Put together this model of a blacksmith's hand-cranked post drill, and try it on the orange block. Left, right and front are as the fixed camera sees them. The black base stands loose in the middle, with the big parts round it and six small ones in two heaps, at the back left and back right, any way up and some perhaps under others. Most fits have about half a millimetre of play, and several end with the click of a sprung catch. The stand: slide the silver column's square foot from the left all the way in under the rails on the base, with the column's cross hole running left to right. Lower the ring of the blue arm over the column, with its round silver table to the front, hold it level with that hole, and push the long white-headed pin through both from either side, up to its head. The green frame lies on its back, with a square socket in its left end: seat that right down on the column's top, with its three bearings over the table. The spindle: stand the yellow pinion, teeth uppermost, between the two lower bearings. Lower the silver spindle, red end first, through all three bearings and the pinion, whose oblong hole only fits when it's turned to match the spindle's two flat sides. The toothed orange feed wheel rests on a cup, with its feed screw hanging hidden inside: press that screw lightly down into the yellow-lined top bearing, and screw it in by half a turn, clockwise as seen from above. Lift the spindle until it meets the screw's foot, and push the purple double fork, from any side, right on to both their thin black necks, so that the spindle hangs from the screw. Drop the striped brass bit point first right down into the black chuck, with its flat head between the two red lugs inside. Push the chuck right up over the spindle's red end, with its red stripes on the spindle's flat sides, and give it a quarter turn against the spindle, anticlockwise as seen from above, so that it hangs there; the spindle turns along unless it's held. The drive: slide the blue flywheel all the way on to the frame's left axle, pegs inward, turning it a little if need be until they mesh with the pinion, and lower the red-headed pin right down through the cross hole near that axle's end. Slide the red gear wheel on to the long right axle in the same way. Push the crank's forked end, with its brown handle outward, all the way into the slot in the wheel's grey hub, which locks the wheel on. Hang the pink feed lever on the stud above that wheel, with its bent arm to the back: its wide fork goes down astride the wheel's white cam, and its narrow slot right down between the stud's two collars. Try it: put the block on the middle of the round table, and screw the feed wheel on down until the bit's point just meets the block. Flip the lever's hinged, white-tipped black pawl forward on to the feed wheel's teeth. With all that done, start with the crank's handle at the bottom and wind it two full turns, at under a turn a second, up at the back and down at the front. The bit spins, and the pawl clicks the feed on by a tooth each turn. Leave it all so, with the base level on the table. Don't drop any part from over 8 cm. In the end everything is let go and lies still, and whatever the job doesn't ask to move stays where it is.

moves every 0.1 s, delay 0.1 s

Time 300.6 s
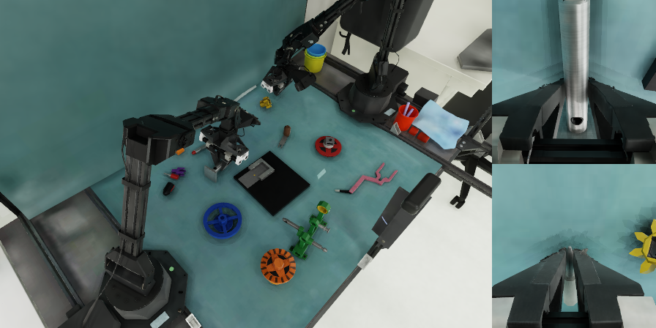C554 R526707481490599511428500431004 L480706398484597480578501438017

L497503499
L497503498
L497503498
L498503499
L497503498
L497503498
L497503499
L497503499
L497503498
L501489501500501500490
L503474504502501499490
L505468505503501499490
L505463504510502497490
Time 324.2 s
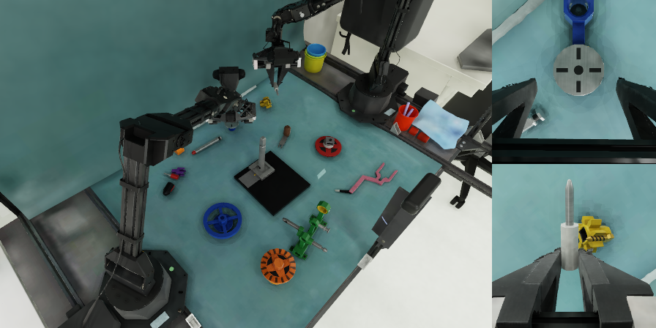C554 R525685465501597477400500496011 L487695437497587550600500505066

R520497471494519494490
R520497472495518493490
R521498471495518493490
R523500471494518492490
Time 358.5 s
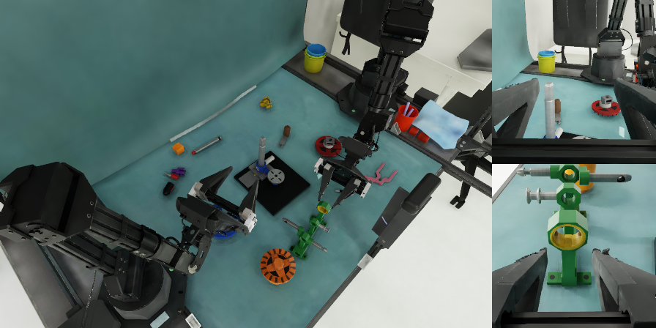C554 R551694357445528422418500558035 L498652352552482584585499447062

L500503499
L499502500
hold
R500501502
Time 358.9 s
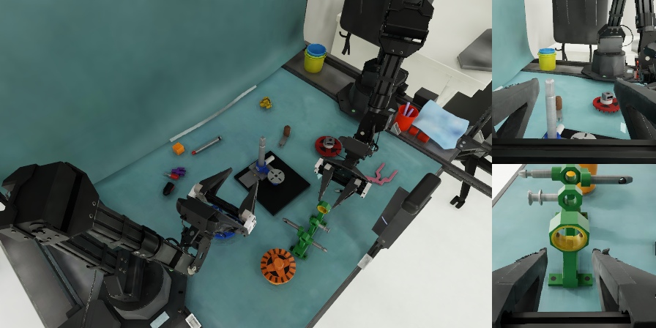C554 R551693357445527421418500557035 L498652352552483584585500447062

R501502501
R501502501
R501502501
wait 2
R497506497
R493511494
R493511491
R491506490
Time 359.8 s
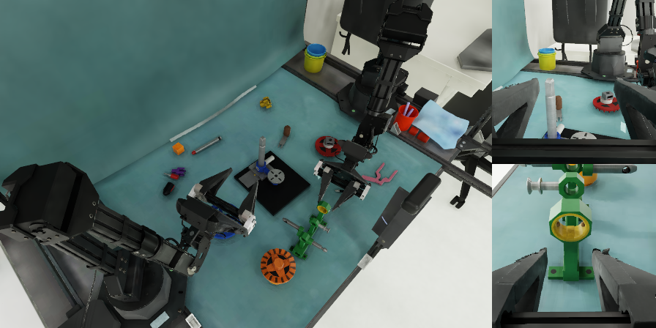C554 R551698356446529421418499557035 L498652352552483584585500447062

R492503491
R493502491
R493502491
R494502491
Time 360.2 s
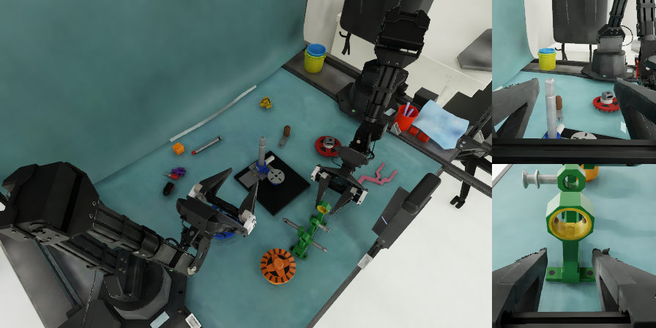C554 R550700354446529421418499557035 L498652352552483584585500447062

R493502492
R494500492
R494498494
R495497496
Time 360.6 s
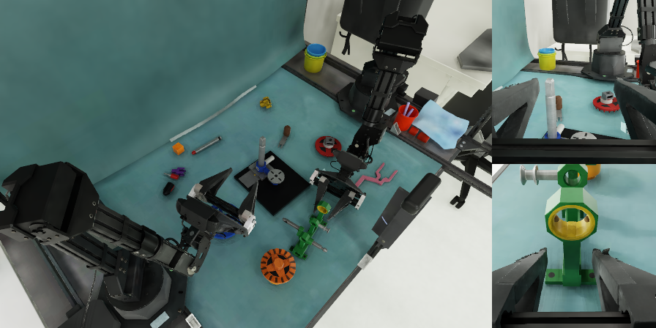C554 R549702352446529421418499557035 L498652352552483584585500447062

R496496497498500501465
R496496497498500501465
R496496497498500501479
R496496497499501501489
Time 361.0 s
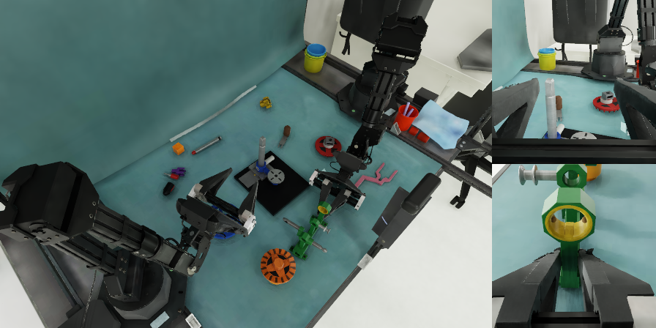C554 R549702352446528421417499556012 L498652352552483584585500447062

R496496498499501501489
R498496498499500501489
R499497498
R499497499
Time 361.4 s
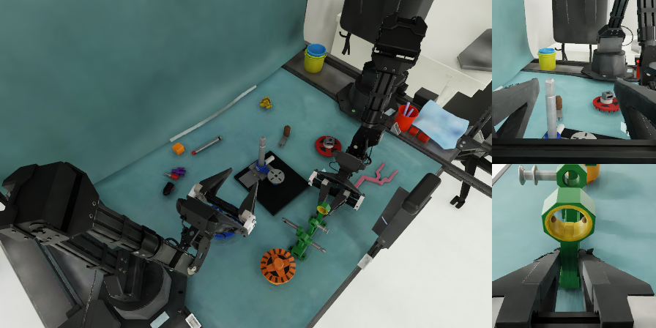C554 R548702351445528421418500557012 L498652352552483584585500447062

R499498499
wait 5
R500489503501500500490
R500478506
R499463508504500500490
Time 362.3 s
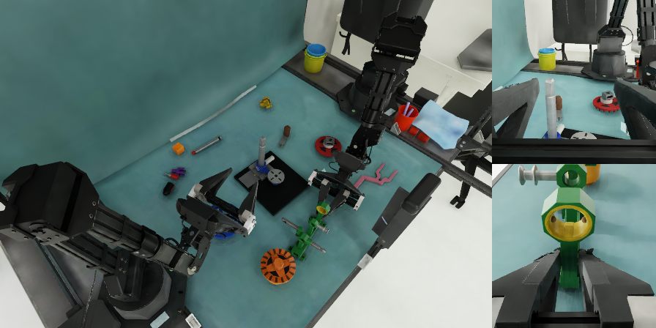C554 R548700351445528421417499556012 L498652352552483584585500447062

R499454509506498500490
R496451509510495502490
R492451510513493504490
R491458512516492504490
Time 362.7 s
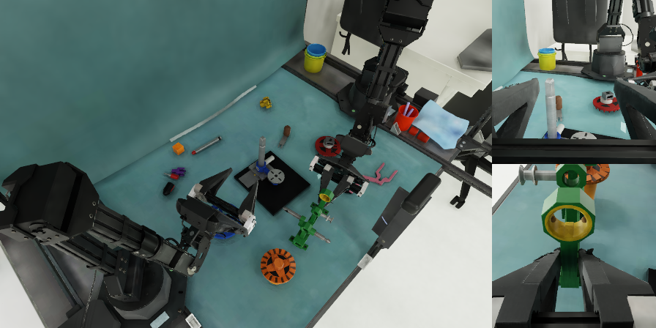C554 R546683354449535422415490551012 L498652352552483584585500447062

R490463513517492505490
R491466513517491505490
R491468512517491505490
R491471512517491505490
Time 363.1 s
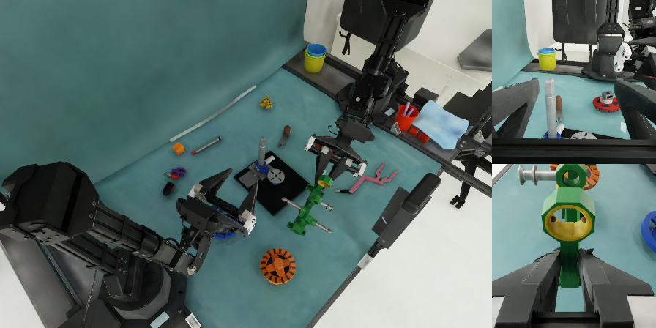C554 R542673359454550426411474537012 L498652352552483584585500447062

R491473512517491505490
R492473511516491505490
R492474511516491505490
R492474511516491505490
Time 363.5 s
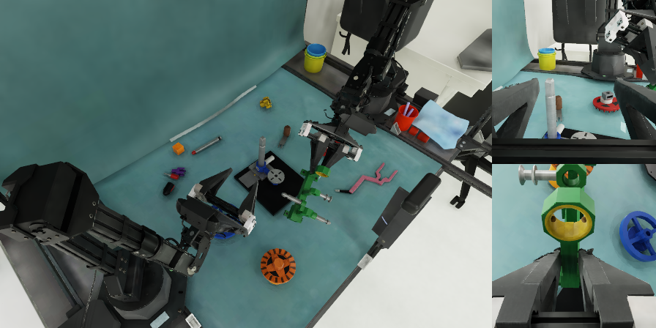C554 R539665364459563434410461519012 L498652352552483584585500447062

R491475512517491505490
R491478511517491504490
R491481511518490504490
R491481511518491503490
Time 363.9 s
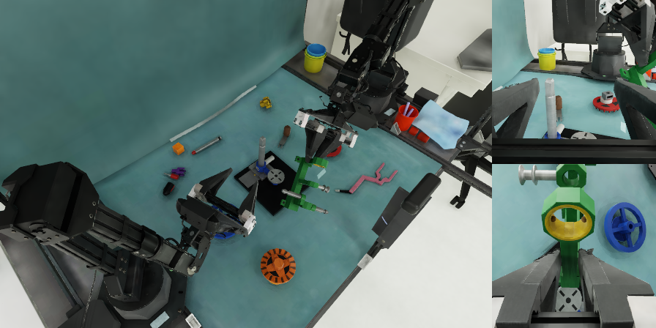C554 R536659368462574445412453497012 L498652352552483584585500447062

R492482511518491502490
R491484511519491502490
R491485512519492501490
R491485512519492500490
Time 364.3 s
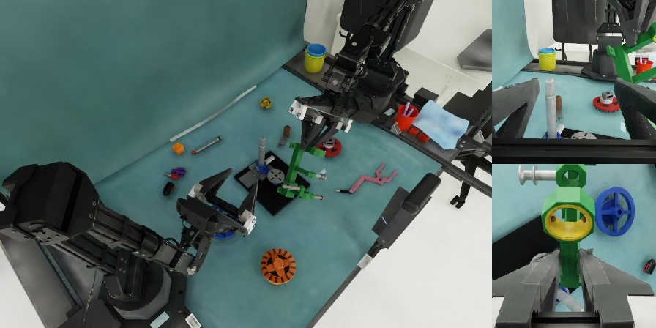C554 R532652372465584458416452475012 L498652352552483584585500447062

R491485512519492500490
R491485512520492499490
R491485512520492499490
R491484513520493498490
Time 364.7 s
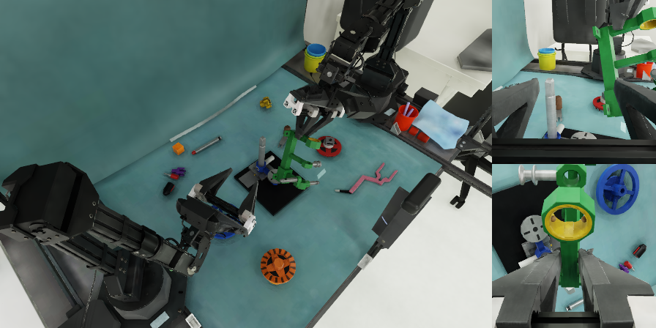C554 R529647376467591474419459458012 L498652352552483584585500447062

R491485514520493497490
R490484515520494496490
R489484516520494495490
R489483517521495494490
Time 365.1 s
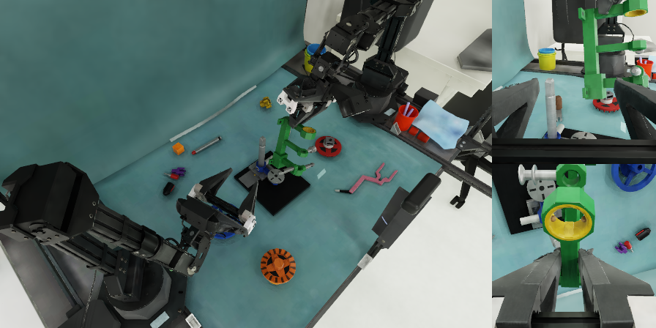C554 R524641381472596496424475440012 L498652352552483584585500447062

R489482518521496493490
R488483518518498492490
R487484518516499492490
R487489517512501493490
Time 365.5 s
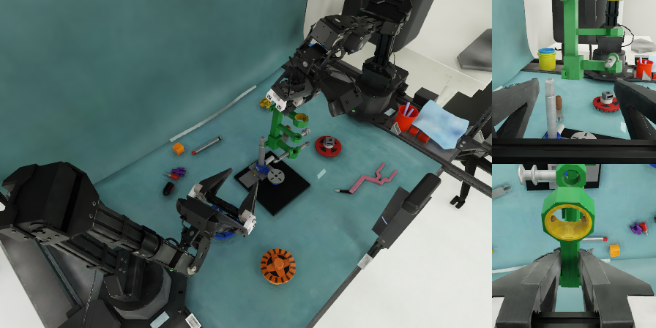C554 R519635386479596516426495432012 L498652352552483584585500447062

R488494515508502495490
R492496511504501497490
R495501507503501498490
R497504504
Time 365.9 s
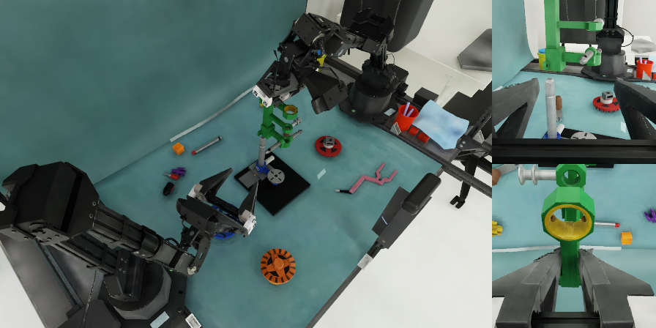C554 R515634390482596523425502434012 L498652352552483584585500447062

R498505502
R498506502
R498508503
R498509503
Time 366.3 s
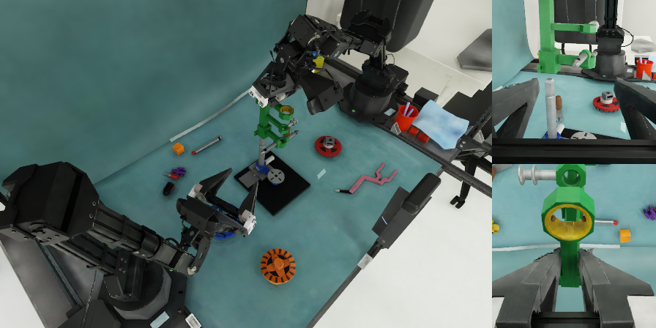C554 R513635390482596522425501434012 L498652352552483584585500447062

R499508503
R501506503
R503504502501500497490
R504502502
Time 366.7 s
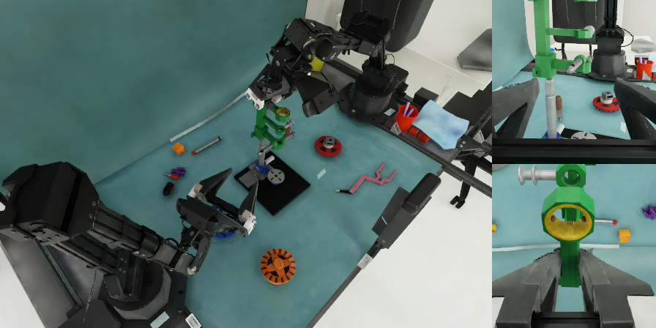C554 R511636390482596522425501434012 L498652352552483584585500447062

R504503502
R504502502
R504501502
R503500502
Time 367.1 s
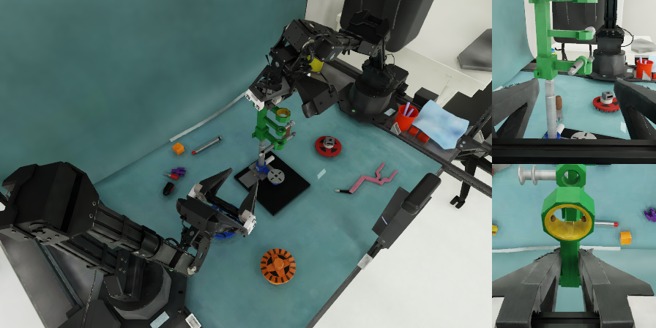C554 R512637391483596523425502434012 L498652352552483584585500447062

R502500500
R501497501
R501497500
R500497500
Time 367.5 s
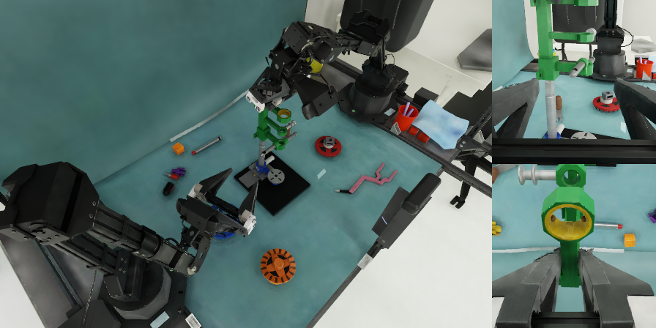C554 R512638391484596524425504434012 L498652352552483584585500447062

R500497500
R500497500
R500497500
R500498500
hold
hold
R500498500
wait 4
R499496500
R499493499499500501490
R499501500
R499512500502501499490
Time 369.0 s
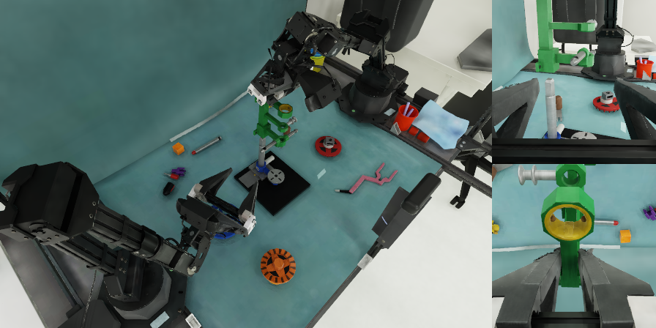C554 R513634391482596521425501433012 L498652352552483584585500447062

R499513500
R501507501
R501504501
R501503501
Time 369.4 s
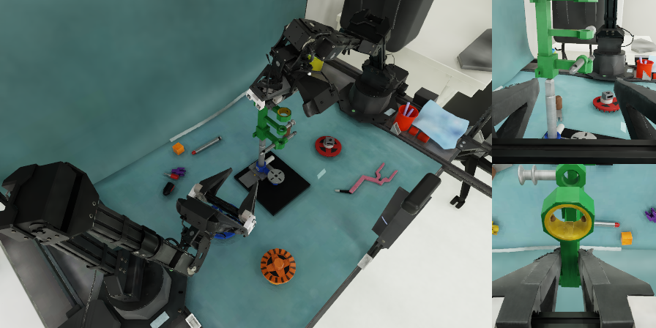C554 R512637391483596523425502433012 L498652352552483584585500447062

R501503500
R501503500
R501503500
R500502500
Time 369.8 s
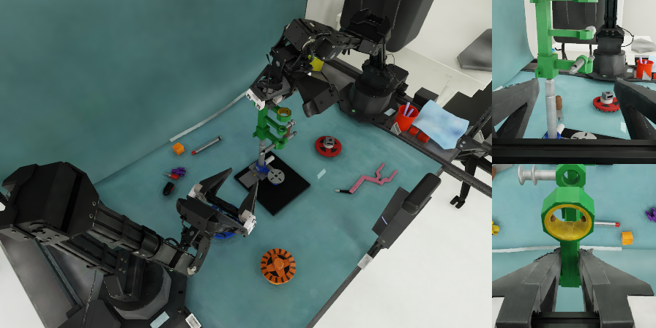C554 R512637391483596523425503434012 L498652352552483584585500447062

hold
R500502499
R500502499
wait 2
R499503499
R498505498499500501490
R498507498
R499505499
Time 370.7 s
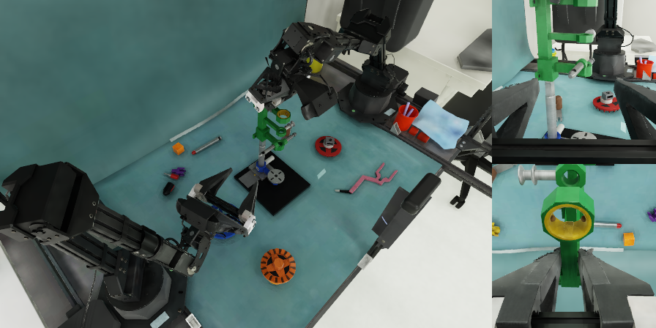C554 R512639390484596524425503434012 L498652352552483584585500447062

R500502500
R500503500
R500505500
R500504501
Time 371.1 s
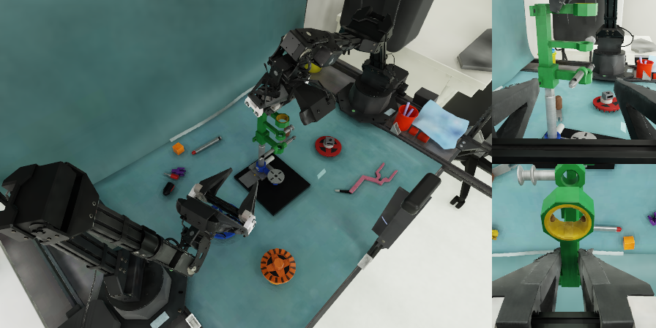C554 R512642390484596524425504434012 L498652352552483584585500447062

R501504501
R501503501
R501503501
R501503501
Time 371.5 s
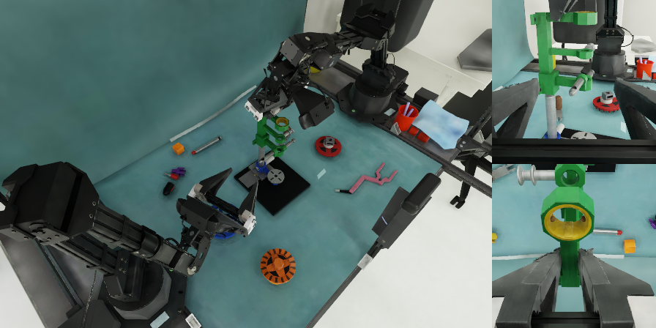C554 R512644390484596523425503434012 L498652352552483584585500447062

R501503501
R501503501
R501502501
R501504501
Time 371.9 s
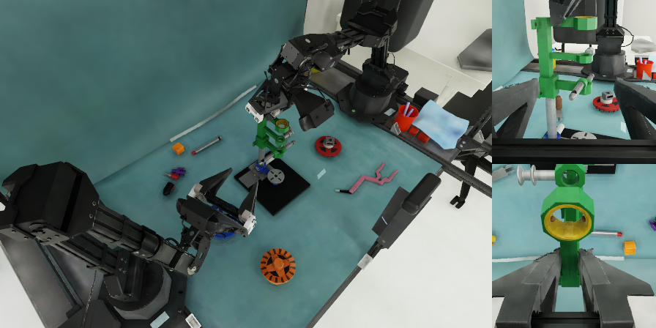C554 R512646391483596523425502434012 L498652352552483584585500447062

R501504501501500500490
R501506500
R501505501
R500505501
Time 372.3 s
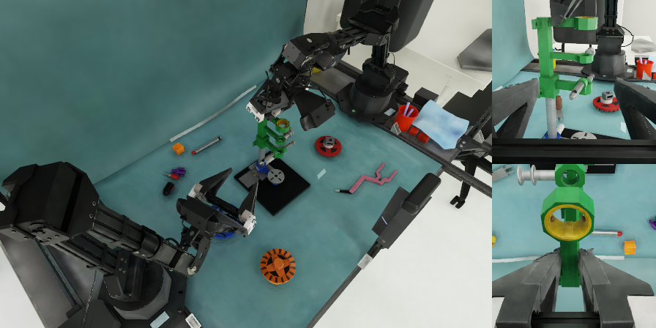C554 R512646391482596523425502434012 L498652352552483584585500447062

R500506500
R500505501
R500505501
R500500500500500500490
hold
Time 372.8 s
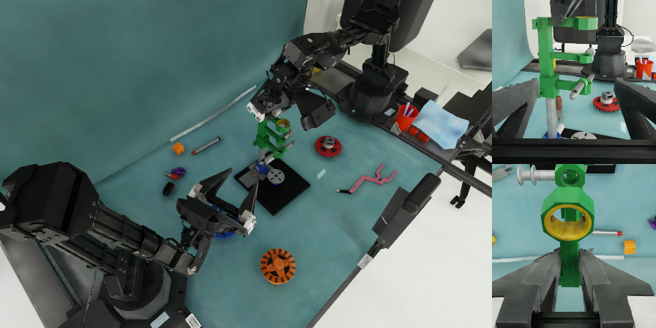C554 R512646391482596523425502434012 L498652352552483584585500447062

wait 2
R499501500500500500516
R500500500500500500516
R500500500500500500512
hold
R501490498501499500500
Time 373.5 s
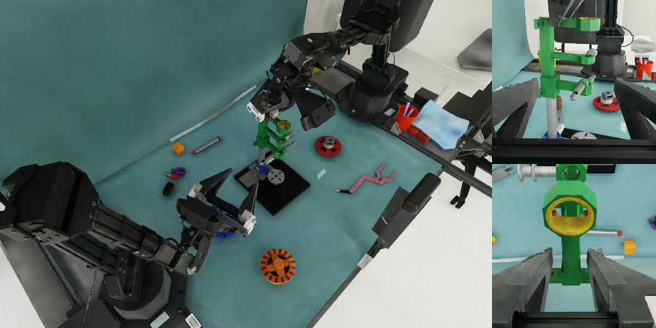C554 R512646391482596523425502434026 L498652352552483584585500447062

R501479495
R499473500500503501500
R499473506500506501500
R499486515500512499500
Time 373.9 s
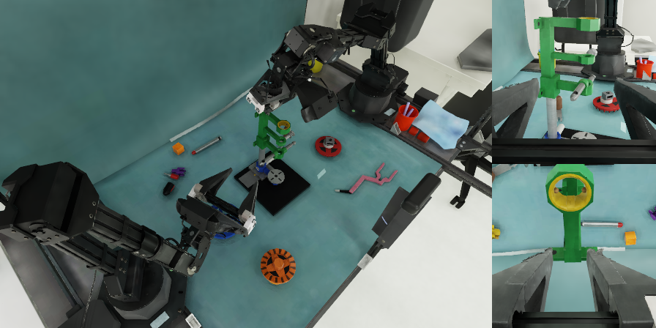C554 R512638391482596524423501437026 L498652352552483584585500447062

R498498523501518498500
R496507528501520498500
R496509529501520498500
R498507528501519500500
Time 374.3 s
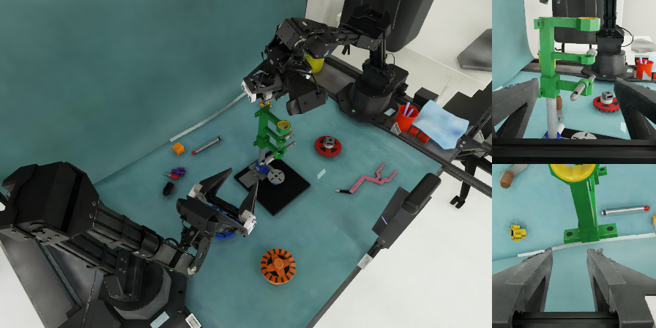C554 R512639399490595528411504454026 L498652352552483584585500447062

R498507527500519501500
R498509528500520501500
R497510529500521501500
R497511530500521502500
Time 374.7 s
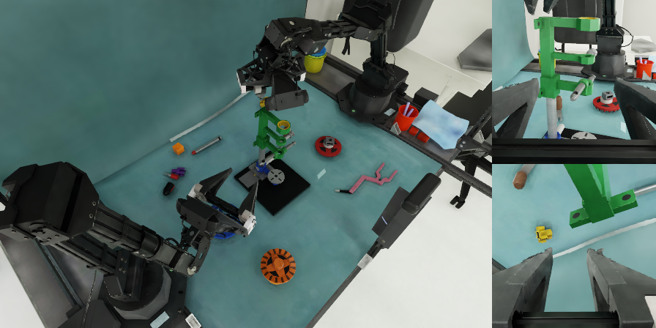C554 R511643409498595532402504482026 L498652352552483584585500447062

R498511530500521502500
R498512528499521502500
R498512528499522503500
R498512528499522503500
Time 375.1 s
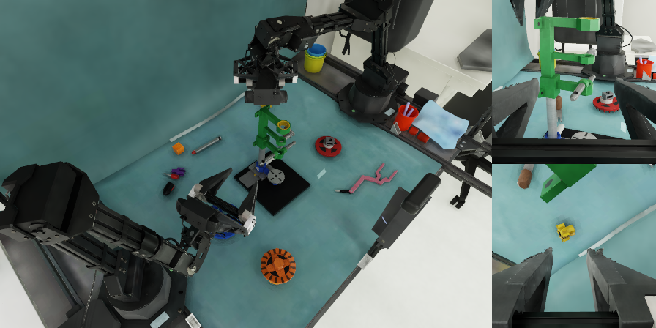C554 R510649419504595532400501509026 L498652352552483584585500447062

R498513528500521503500
R497513527500521503500
R498513527499522503500
R498514527499522503500
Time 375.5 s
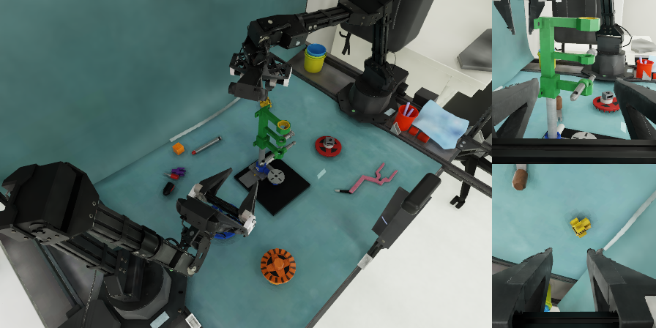C554 R510655428510595531407498536026 L498652352552483584585500447062

R498513527500521504500
R498514526500521504500
R498514526499521504500
R498515526499521504500
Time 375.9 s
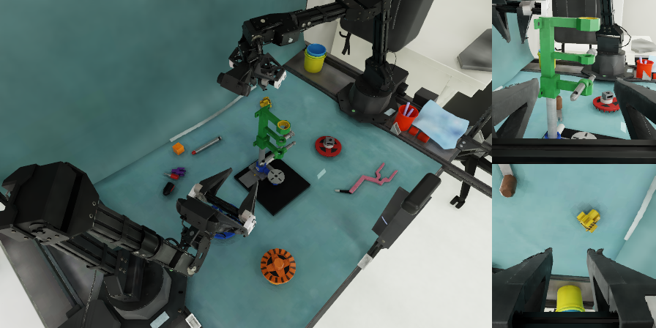C554 R509660437513595528420493560026 L498652352552483584585500447062

R498515526499522503500
R498516525500522503500
R498516525500522504500
R498518525500521504500
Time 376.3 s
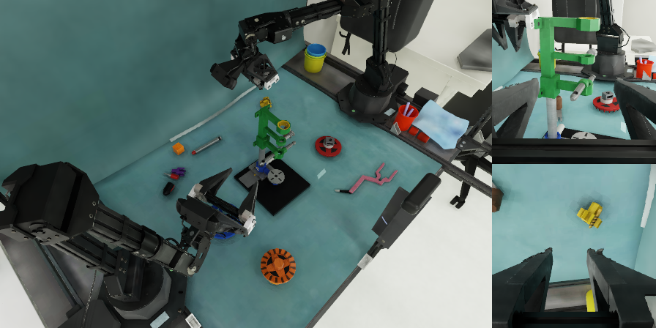C554 R509667446517595525440490579026 L498652352552483584585500447062

R498520525500521504500
R499522525500522503500
R499524525500522503500
R500528526500522503500
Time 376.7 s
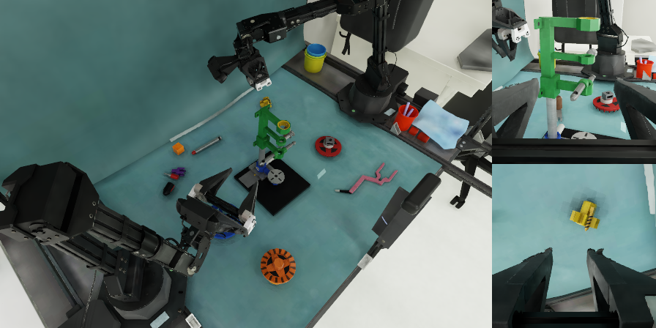C554 R508674455519596520464488592026 L498652352552483584585500447062

R500529526501521502500
R501522517501514501500
R502523513500510500500
R503524510500508500500
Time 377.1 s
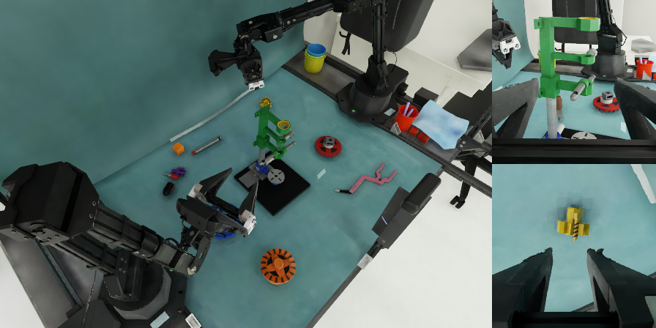C554 R508681461519597517484486598026 L498652352552483584585500447062

R502525510500507500500
R502522511500507500500
R502519508500505499500
R503516505500503499500
